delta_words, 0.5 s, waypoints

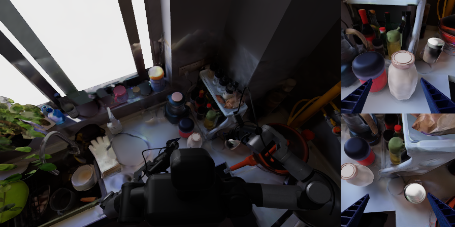R 326 1041 455, -19 81 56, 94 -1 35, 103. L 59 1155 418, 68 26 68, 71 1 -71, 87. Camera 1352, -2 88 48, 100 2 0

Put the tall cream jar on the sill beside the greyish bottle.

L right 8 down 1 near 9 cw 1 open 1
